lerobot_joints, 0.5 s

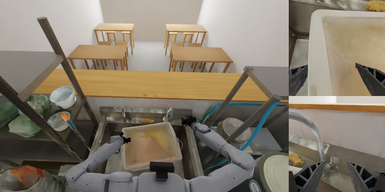R joints 7 -24 -32 -91 93 -3 0, 600 -262 472, 85 36 -39, 39 -92 0, 39. L joints 69 -19 -43 -109 -105 30 34, 428 274 297, 51 -13 -85, 2 -98 17, 83. Camera -112 74 1457, 70 3 -71, 4 -100 0
{"right_j1.pos": 6.8, "right_j2.pos": -23.8, "right_j3.pos": -32.1, "right_j4.pos": -90.9, "right_j5.pos": 93.1, "right_j6.pos": -3.4, "right_j7.pos": 0.5, "right_grip.pos": 48, "left_j1.pos": 69.0, "left_j2.pos": -18.9, "left_j3.pos": -43.2, "left_j4.pos": -108.7, "left_j5.pos": -105.0, "left_j6.pos": 29.9, "left_j7.pos": 34.2, "left_grip.pos": 100}

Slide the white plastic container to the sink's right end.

{"right_j1.pos": 6.8, "right_j2.pos": -23.8, "right_j3.pos": -32.1, "right_j4.pos": -90.9, "right_j5.pos": 93.1, "right_j6.pos": -3.4, "right_j7.pos": 0.5, "right_grip.pos": 49, "left_j1.pos": 68.8, "left_j2.pos": -23.0, "left_j3.pos": -42.9, "left_j4.pos": -111.5, "left_j5.pos": -105.6, "left_j6.pos": 29.7, "left_j7.pos": 37.6, "left_grip.pos": 100}
